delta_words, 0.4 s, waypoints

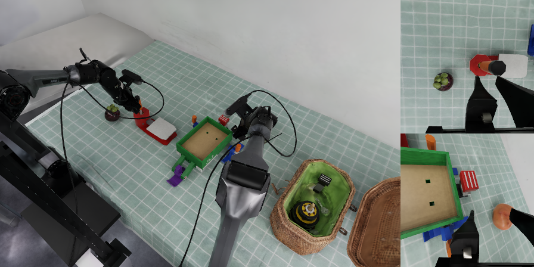R 159 732 618, -6 81 59, 76 -35 55, 75. L -257 713 686, 18 95 26, 80 0 -59, 37. Camera 826, 0 79 62, 100 1 0

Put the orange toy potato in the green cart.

R right 76 down 28 away 16 tipaway 13 cw 35 tipleft 24 open 22 L right 0 open 1
